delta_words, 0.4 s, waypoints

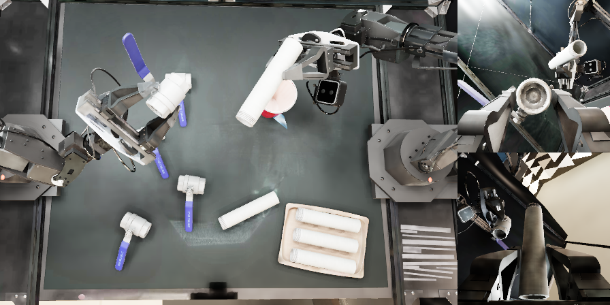R 98 524 211, -77 -32 -55, 59 -69 -42, 32. L -81 526 162, 81 -30 50, 55 68 -48, 42. Camera 863, 4 99 15, 100 -4 0

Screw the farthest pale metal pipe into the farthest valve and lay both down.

R left 4 away 6 tipaway 37 cw 17 tipleft 27 close 32 L right 8 up 1 near 6 tipnear 36 cw 14 tipright 22 close 42
